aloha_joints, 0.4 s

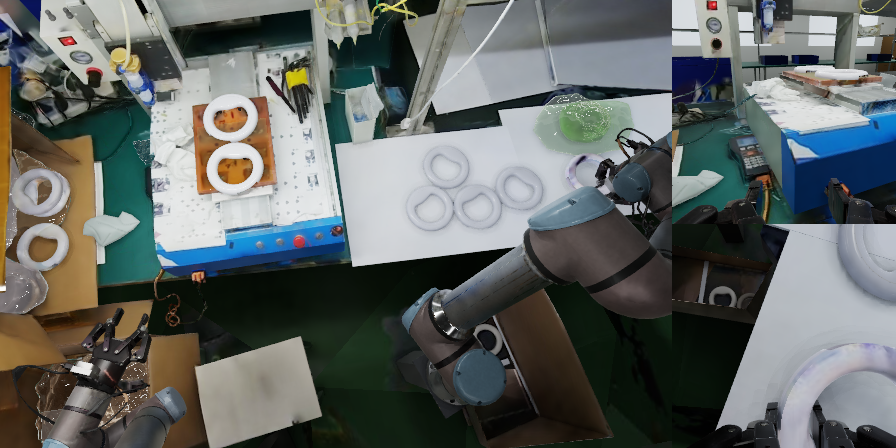R joints 7 -60 93 -122 -88 10, 212 -922 49, 2 2 -100, 100 -5 2, 29. L joints 96 -69 141 -223 -134 -159, 496 307 185, 71 -62 -35, -66 -75 0, 56. Camera 197 -60 1220, 24 -14 -96, -49 -87 0
[1.672, -1.206, 2.453, -3.899, -2.331, -2.778, 0.64, 0.114, -1.049, 1.622, -2.123, -1.541, 0.171, 0.33]

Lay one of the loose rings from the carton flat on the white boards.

[1.668, -1.158, 2.343, -3.785, -2.237, -2.806, 0.64, 0.113, -1.046, 1.622, -2.126, -1.541, 0.174, 0.00]
